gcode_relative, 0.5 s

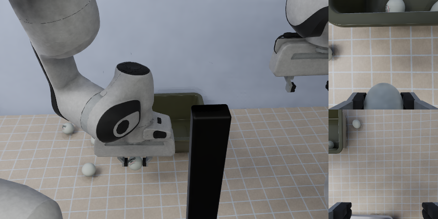R 323 -296 326, -3 0 -100, 1 -100 0, 78. L 325 108 101, 1 4 -100, 0 -100 -4, 39. Camera -244 59 706, 79 -4 -61, -5 -100 0

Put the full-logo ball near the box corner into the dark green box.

T2 G91 G1 X132.1 Y-17.2 Z37.4 A7.8 B-0.1 C0.1 S38.3
